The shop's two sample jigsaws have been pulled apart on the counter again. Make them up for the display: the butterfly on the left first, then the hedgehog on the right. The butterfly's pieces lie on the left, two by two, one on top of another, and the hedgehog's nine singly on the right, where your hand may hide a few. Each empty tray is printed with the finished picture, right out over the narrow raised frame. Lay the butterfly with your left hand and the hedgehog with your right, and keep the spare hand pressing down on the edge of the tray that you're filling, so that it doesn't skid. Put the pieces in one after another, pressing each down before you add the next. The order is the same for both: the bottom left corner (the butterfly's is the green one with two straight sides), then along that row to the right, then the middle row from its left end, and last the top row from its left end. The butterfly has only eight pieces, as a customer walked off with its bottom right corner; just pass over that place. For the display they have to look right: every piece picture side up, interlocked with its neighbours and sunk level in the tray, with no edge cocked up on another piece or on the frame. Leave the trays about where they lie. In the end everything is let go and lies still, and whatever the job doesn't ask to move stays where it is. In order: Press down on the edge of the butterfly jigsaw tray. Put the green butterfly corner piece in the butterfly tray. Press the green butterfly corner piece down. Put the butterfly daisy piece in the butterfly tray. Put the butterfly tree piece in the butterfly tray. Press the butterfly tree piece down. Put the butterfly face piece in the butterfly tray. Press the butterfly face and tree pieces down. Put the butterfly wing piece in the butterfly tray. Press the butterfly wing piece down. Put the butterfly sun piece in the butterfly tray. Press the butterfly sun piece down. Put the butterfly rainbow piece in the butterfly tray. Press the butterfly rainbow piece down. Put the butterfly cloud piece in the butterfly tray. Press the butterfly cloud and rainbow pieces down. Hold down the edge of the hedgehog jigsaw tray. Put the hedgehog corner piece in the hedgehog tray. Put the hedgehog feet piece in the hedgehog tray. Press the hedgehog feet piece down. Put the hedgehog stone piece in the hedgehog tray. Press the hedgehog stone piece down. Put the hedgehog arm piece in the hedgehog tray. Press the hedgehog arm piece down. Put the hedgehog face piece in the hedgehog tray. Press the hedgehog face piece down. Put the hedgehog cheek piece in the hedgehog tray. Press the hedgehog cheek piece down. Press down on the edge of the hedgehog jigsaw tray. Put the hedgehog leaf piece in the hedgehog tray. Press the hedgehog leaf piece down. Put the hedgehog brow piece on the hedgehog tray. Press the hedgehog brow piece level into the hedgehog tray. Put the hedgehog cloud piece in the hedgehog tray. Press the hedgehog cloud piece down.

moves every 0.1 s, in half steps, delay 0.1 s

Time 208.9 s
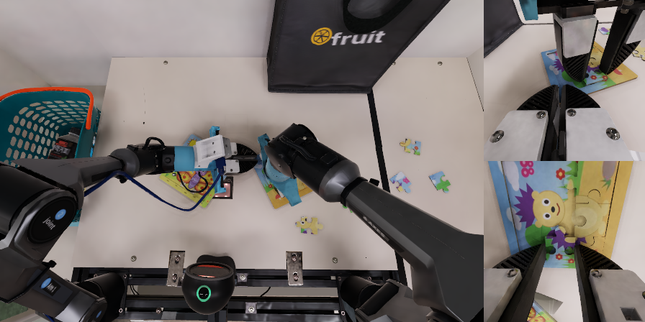C574 R518645278501600505543504410040 L507643290592539510510502401004

L464582487491496530500
L464582487491496530500
L465582488491496530500
L465582488491496530500
R500492500 L464582487491496530500
R500484500 L464582487491496530500
R500486500 L465582488489496529500
R499486502 L465582488491496530500
R499486502500500500470 L465582488491496530500
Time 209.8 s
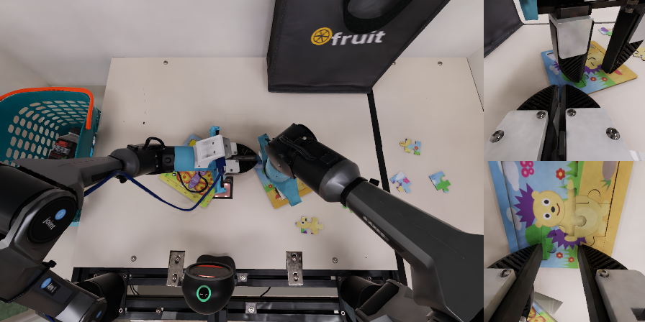C574 R518645278501600505543504410047 L507643290592539510510502401004

R499486502500500500470 L464582487491496530500
R499488502500500500483 L464582487491496530500
R500488500 L464582487491496530500
R500490500 L465582488491496530500
